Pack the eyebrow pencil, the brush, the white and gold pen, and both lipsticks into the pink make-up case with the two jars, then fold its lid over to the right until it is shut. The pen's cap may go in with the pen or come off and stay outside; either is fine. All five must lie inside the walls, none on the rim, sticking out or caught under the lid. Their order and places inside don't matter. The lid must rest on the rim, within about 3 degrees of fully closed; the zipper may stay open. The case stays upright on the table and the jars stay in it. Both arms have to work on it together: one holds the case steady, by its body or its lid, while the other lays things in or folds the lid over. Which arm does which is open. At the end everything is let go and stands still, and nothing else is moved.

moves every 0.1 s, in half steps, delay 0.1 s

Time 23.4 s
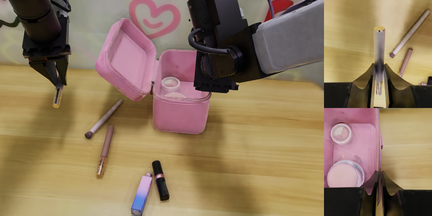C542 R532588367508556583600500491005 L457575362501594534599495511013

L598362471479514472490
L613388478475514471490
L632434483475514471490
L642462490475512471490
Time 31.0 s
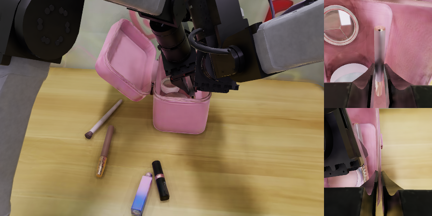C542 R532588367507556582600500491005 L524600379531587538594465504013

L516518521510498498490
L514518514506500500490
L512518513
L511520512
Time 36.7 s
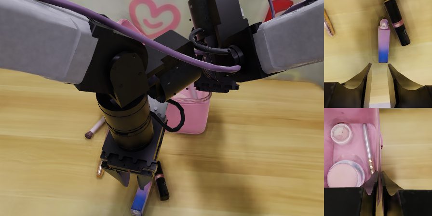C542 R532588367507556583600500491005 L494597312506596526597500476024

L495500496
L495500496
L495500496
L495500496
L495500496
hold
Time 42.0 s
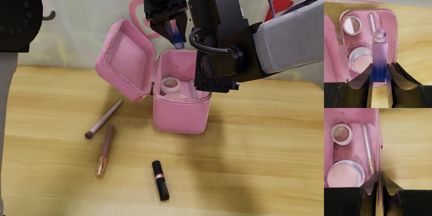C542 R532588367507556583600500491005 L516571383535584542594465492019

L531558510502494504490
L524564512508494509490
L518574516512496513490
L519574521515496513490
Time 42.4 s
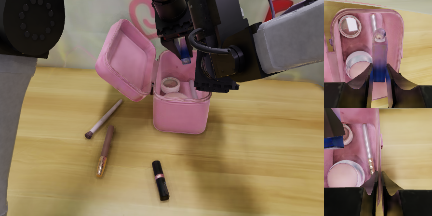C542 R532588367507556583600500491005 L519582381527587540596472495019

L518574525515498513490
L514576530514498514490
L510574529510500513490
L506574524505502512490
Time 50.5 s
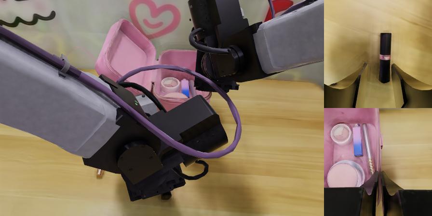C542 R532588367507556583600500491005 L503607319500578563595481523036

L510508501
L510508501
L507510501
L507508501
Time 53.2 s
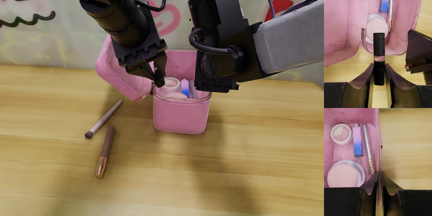C542 R532588367507556583600500491005 L504571360532578553591459506017

L564450604489538488490
L569460592490530494490
L566488561490522497490
L557512541491514498490
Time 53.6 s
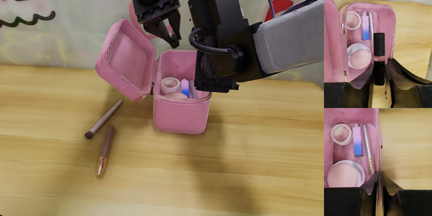C542 R532588367507556583600500491005 L514565382539579548590456498017

L545532506490512499490
L542532496494512498490
L529512496498510496490
L519496503502506494490
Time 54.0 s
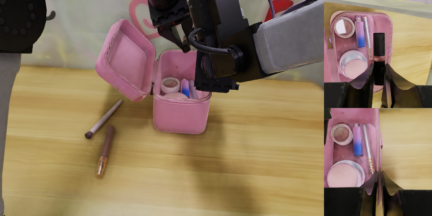C542 R532588367507556583600500491005 L519572382539582542591459497017

L513492506504506493490
L512492508504506493490
L513492506502506491490
L513492506502506491490
L510492506502504494490
L509494505502504494490
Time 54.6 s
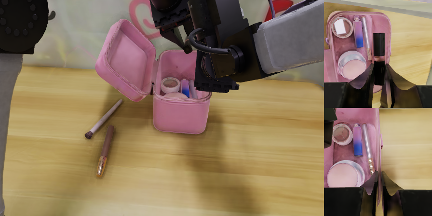C542 R532588367507556583600500491005 L519572382539582542591458496017

L507494504501504496490
L506496502
hold
L502496501
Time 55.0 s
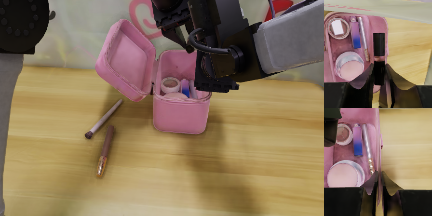C542 R532588367507556583600500491005 L520572382541581541590456496017

L500492503
L500492503
L500492503
L499496502
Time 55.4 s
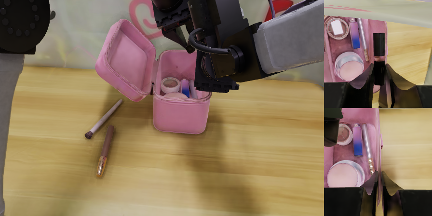C542 R532588367507556583600500491005 L521572383542581542590456495017

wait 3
L496530499501498511490
L493560499505496522490
L490592499506496534490
L490618497504496542490
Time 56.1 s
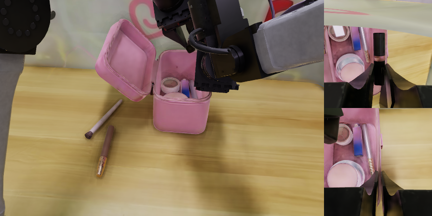C542 R532588367507556583600500491005 L521575383538582543592460493017

L490624499501496545490
L486620504501496545490
L482600506503496537490
L482580506504496527490
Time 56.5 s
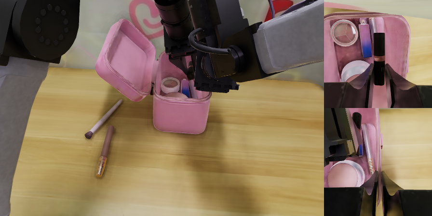C542 R532588367507556583600500491005 L522593382524588541597478493017

L482546506506496518490
L482530503504494514490
L483524499502496513490
L485524496501496511490
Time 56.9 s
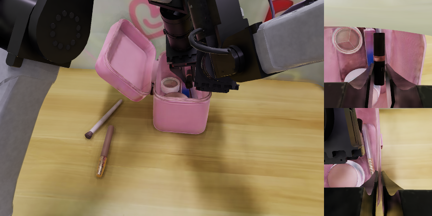C542 R532588367507556583600500491005 L522596383521588543598481493017

L485524493499496510490
L484524491498496512490
L486522491499498510490
L492514494499498507490
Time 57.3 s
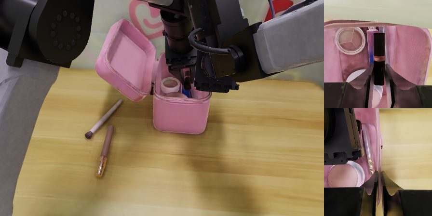C542 R532588367507556583600500491005 L521598383517588544598484493017

L495508496
hold
hold
hold
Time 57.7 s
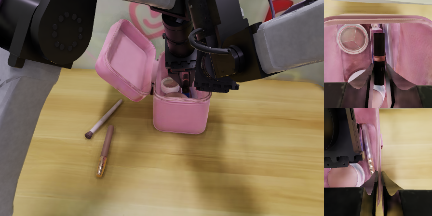C542 R532588367507556583600500491005 L520599382515588544599486494017

hold
L500498500498500499514
L500498500498500499511
L500498500498500499509
hold
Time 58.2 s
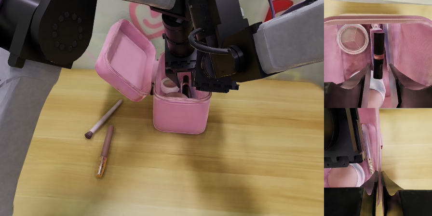C542 R532588367507556583600500491005 L520599382515589544599486494027

hold
hold
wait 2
L490462499502478486500
L479428498504456474500
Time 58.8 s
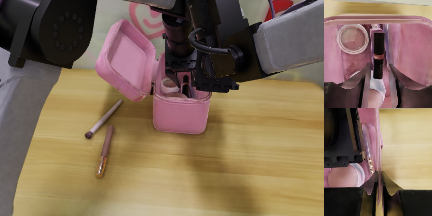C542 R532588367507556583600500491005 L520599382515589544599485495027

L467382490506446458500
L454334490513442448500
L453316487514456452500
L459328481514474459500
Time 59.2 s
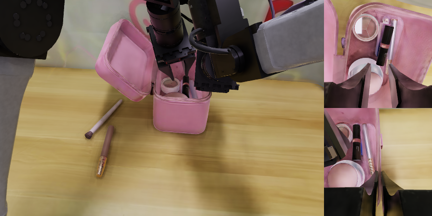C542 R532588367507556583600500491005 L513583382518584551593469519027

L459380437502496470500
L453424395491512477500
L449454352487520484500
L452458337493526486500
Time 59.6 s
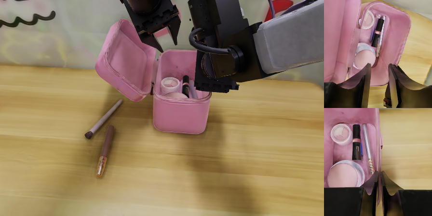C542 R532588367507556583600500491005 L505569371526582550589459521027

L453472339499526492500
L448486354505526497500
L432522388509524502500
L418552415510522506500
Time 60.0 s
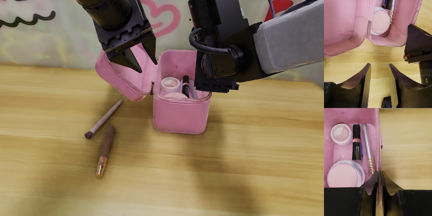C542 R532588367507556583600500491005 L496567348532582547590458512027

L400580454516522509500
L395588487522522508500
L410586510529524506500
L428582523533528504500
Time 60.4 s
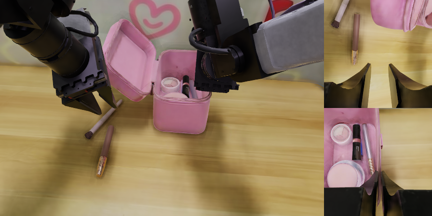C542 R532588367507556583600500491005 L476585340527586544593465510027

L465568526534526500500
L492558528531524497500
L511530527527520496500
L513508524522514495500
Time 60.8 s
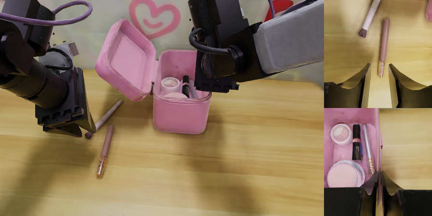C542 R532588367507556583600500491005 L469598340529584546594467501027

L513490522519510496500
L511490515515508494500
L510494506512506495500
L510496503510506495500
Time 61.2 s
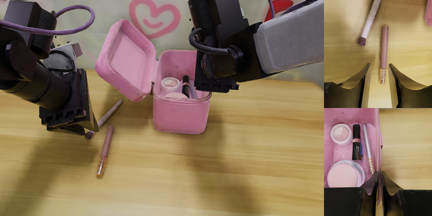C542 R532588367507556583600500491005 L470597343530581550594467497027

L507496501508504496500
L506492502507504498500
L503490503507502498500
L502492501
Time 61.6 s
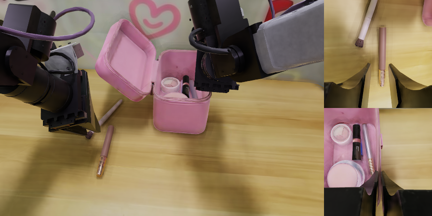C542 R532588367507556583600500491005 L471597343533579552594465494027

hold
hold
hold
hold
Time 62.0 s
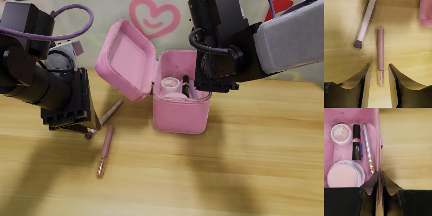C542 R532588367507556583600500491005 L471597343533578553593465493027

L510524498
L520544498497498500500
L525556498
L522560505497494500500
L514548512502490501500
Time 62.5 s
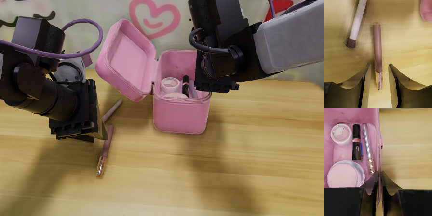C542 R532588367507556583600500491005 L475604340536579550593464490027

L509536518503488503500
L503520518503488503500
L499510517503490503500
L495508512500490503500
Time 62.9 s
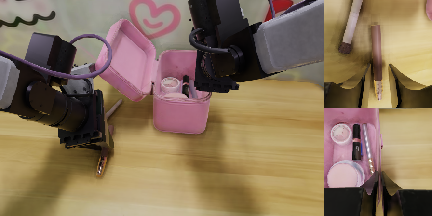C542 R532588367507556583600500491005 L477608341535578551593464491027

L495510509499492502500
L495510506497492503500
L493510505497492503500
L495510503497494503500
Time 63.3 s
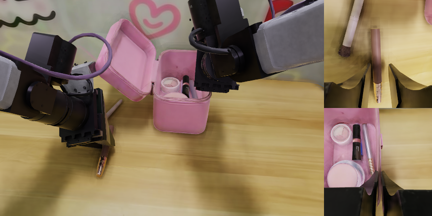C542 R532588367507556583600500491005 L477608342535578552593464492027

L496506502499494502500
L497504500
L497504497
L497504497
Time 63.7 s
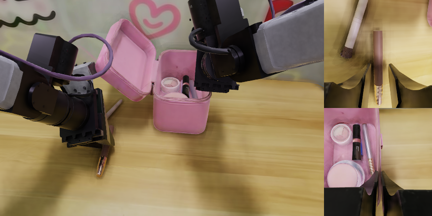C542 R532588367507556583600500491005 L476608343533578553593464494027

L497504497
L498504496
L498504496
L498504496
L498504496
L498504496
L498504496
L498504496
L498504496
L498502496
L498502496
L498504496499500502474
L498502496499500502474
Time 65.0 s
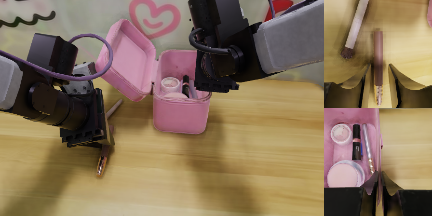C542 R532588367507556583600500491005 L476609342533578553593465495013

L500498500500502500488
L500498500500502500488
L500498500500502500488
L487466502500500500490
L474432506
L457386516502494501490
L446346536507490498490
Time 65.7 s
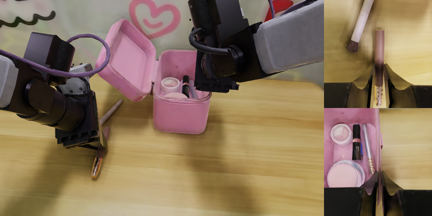C542 R532588367507556583600500491005 L472605342529580552594466499013

L448328543510488498490
L452332535504488498490
L471340531498490496490
L487340534498490493490
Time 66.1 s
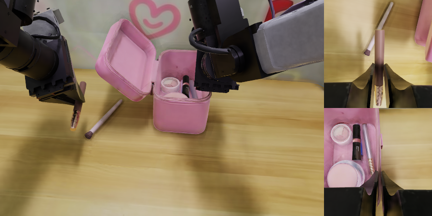C542 R532588367507556583600500491005 L463579353523577560594467507013

L519352542496490492490
L542368546493488489490
L571394552493488486490
L595410555496488486490
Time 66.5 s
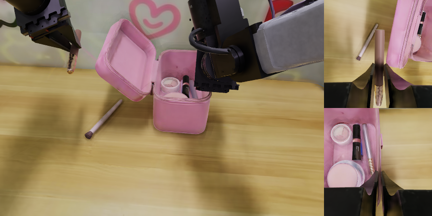C542 R532588367507556583600500491005 L468558363523576561593464510013

L613446559496486486490
L620470565499484486490
L622502566502482486490
L622518569504480485490
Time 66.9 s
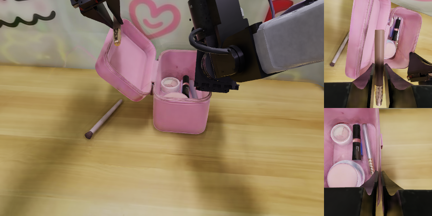C542 R532588367507556583600500491005 L489557372524579557591462514013

L618524571509480484490
L618520574516480482490
L601516567518482481490
L586514560520484483490
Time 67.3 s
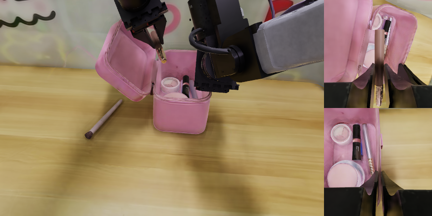C542 R532588367507556583600500491005 L506571377522581554590462521013

L562504550519486484490
L546504542517490486490
L528494532515492489490
L518488525513494490490
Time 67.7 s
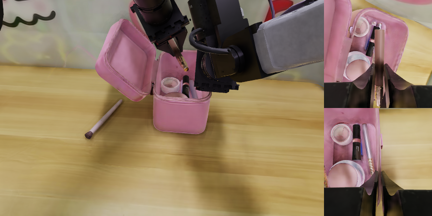C542 R532588367507556583600500491005 L513576380522579558588458523013

L515478523512496492490
L514476520512498492490
L513476519509498492490
L513476516509498492490
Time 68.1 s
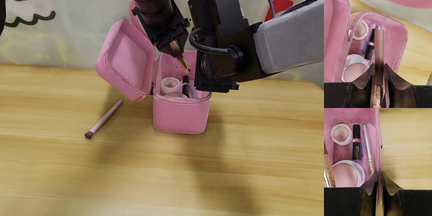C542 R532588367507556583600500491005 L514576382522577560587457523013

L510480513508498494490
L508482509507500495490
L506484508
L503488505
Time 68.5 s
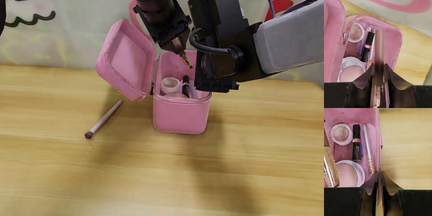C542 R532588367507556583600500491005 L515575383523575562586454523013

L503490503
L502490501
L502490501
L502490501
L502490501
L502492501
L500494500
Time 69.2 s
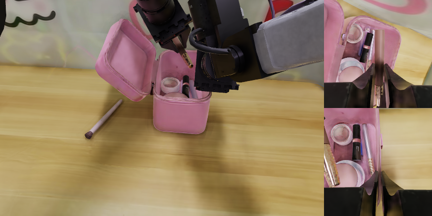C542 R532588367507556583600500491005 L515574383524575562586454523013

L500496500
L500496500
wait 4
L507524498497504503490
L513548498496506507490
L519574496494508510490
L521600494491510514490
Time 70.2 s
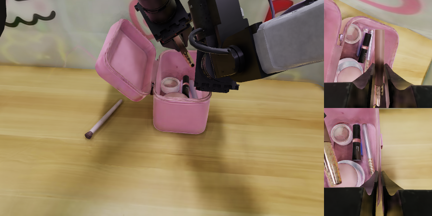C542 R532588367507556583600500491005 L517575383525574563586453521013

L516620493490510518490
L509624492490510518490
L504612493491508516490
L502598494494504513490
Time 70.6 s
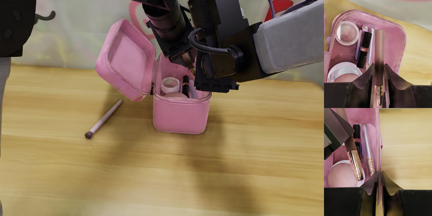C542 R532588367507556583600500491005 L521587383525577559589458519013

L497574495495502512490
L492558494497502510490
L488548492495502509490
L486550491494502510490
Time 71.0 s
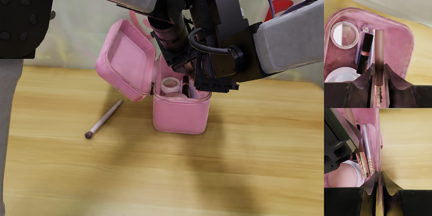C542 R532588367507556583600500491005 L522590384525576560589458518013

L485550487494502510490
L485550487494502510490
L486546488492502509490
L492530494495500506490
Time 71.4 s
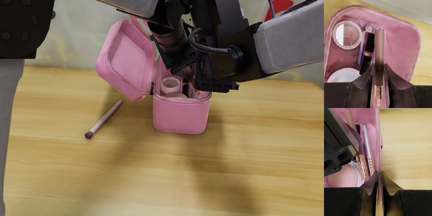C542 R532588367507556583600500491005 L521595383523578558590461518013

L496512499
hold
hold
hold
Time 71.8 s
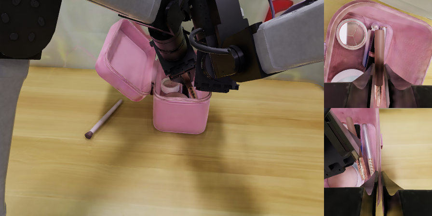C542 R532588367507556583600500491005 L520597382522579557591462518013

L498498499500500500514
L498498499500500500511
L500496500500500500509
L500496500
L492456501503498497500
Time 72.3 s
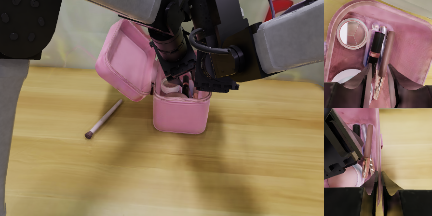C542 R532588367507556583600500491005 L520597382522579557591462518024

L480416502504494493500
L469364503506490487500
L462314505511486481500
L442292506512490479500
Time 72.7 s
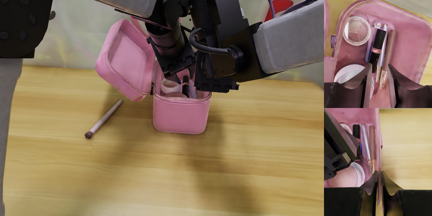C542 R532588367507556583600500491005 L517588382521578558590461520024

L423300495507496482500
L399338477496506489500
L383370461488518492500
L371402451484528494500
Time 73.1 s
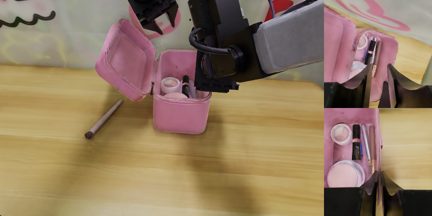C542 R532588367507556583600500491005 L501561387522573565586454522024

L366418447482536493500
L372452444484542491500
L379480442485546490500
L398524437486550488500
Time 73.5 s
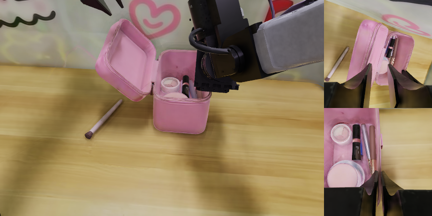C542 R532588367507556583600500491005 L474555385528578556588456518024

L414550443489550485500
L457578448489548485500
L493590455489546482500
L534600469491538482500
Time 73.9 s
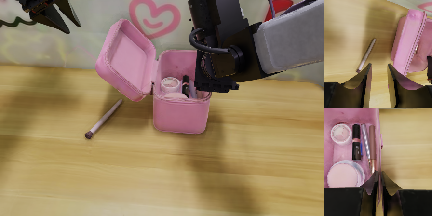C542 R532588367507556583600500491005 L458566379537581546589455507024

L560604482493534481500
L560588494499524483500
L557568504503518484500
L554526507507510485500
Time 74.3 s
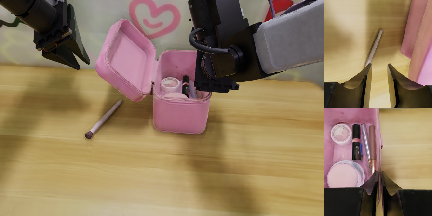C542 R532588367507556583600500491005 L464584375544582536588452500024

L554494507506508487500
L557464504505504488500
L557446498500502487500
L551426499500500487500
